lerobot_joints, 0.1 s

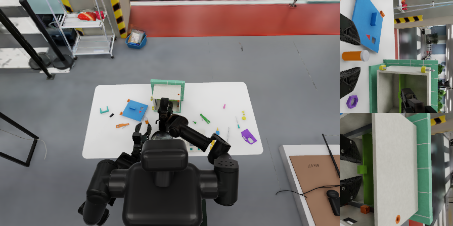R joints -40 -14 62 -89 -64 16 -67, 595 7 118, 87 -6 -49, -7 -100 0, 25. L joints 20 22 -20 -115 15 8 22, 452 154 73, 96 -9 -26, -9 -100 1, 42. Camera -122 -30 1256, 49 1 -87, 1 -100 -1
{"right_j1.pos": -40.3, "right_j2.pos": -13.9, "right_j3.pos": 62.0, "right_j4.pos": -88.6, "right_j5.pos": -64.0, "right_j6.pos": 16.3, "right_j7.pos": -67.4, "right_grip.pos": 27, "left_j1.pos": 20.3, "left_j2.pos": 22.5, "left_j3.pos": -20.0, "left_j4.pos": -115.3, "left_j5.pos": 15.3, "left_j6.pos": 7.6, "left_j7.pos": 21.6, "left_grip.pos": 44}

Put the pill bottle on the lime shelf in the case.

{"right_j1.pos": -41.4, "right_j2.pos": -15.4, "right_j3.pos": 64.5, "right_j4.pos": -90.6, "right_j5.pos": -66.3, "right_j6.pos": 15.0, "right_j7.pos": -69.5, "right_grip.pos": 28, "left_j1.pos": 20.3, "left_j2.pos": 22.5, "left_j3.pos": -20.0, "left_j4.pos": -115.3, "left_j5.pos": 15.3, "left_j6.pos": 7.6, "left_j7.pos": 21.6, "left_grip.pos": 43}
